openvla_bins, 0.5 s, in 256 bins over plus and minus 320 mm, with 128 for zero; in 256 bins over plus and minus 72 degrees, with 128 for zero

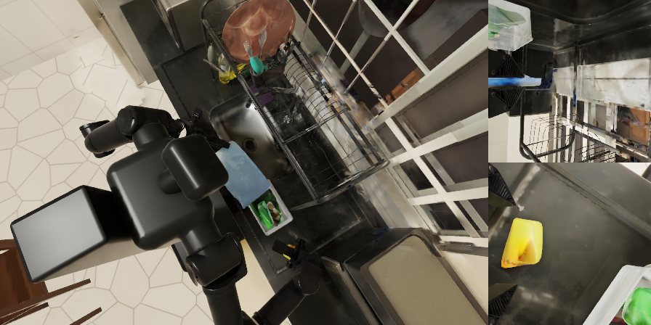R 233 429 1201, 0 23 97, 42 -88 21, 91. L -79 -75 1150, 95 32 -5, 4 -27 -96, 10. Camera 1310, 0 -24 -97

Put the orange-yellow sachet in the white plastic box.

127 128 130 128 128 128 226 128 128 128 128 128 128 0
